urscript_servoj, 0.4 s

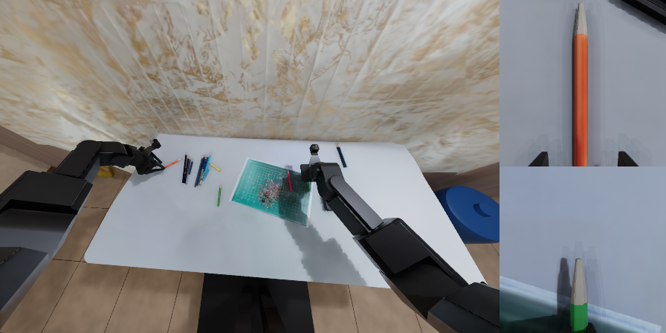R joints -7 22 29 -93 -23 -28 63, 513 -215 24, 43 0 -90, 0 -100 0, 6. L joints 28 -42 -18 47 12 -65 -27, 551 425 31, 26 -33 -91, -80 -60 -1, 35. Torso joints 41. Base. Camera 218 27 594, 50 0 -87, 0 -100 0
servoj([-0.1254, 0.3861, 0.5115, -1.6190, -0.4090, -0.4930, 1.1000]) # right
rq_move(239) # right
servoj([0.4907, -0.7387, -0.3212, 0.8279, 0.2124, -1.1400, -0.4765]) # left
rq_move(167) # left
set_torso([0.041])
set_base([0.000, 0.000, 0.0000])

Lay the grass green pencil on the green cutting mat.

servoj([-0.1215, 0.3804, 0.5118, -1.5993, -0.4091, -0.4871, 1.0828]) # right
rq_move(255) # right
servoj([0.5202, -0.7107, -0.3574, 0.7755, 0.1525, -1.1219, -0.4100]) # left
rq_move(164) # left
set_base([0.000, 0.000, 0.0002])
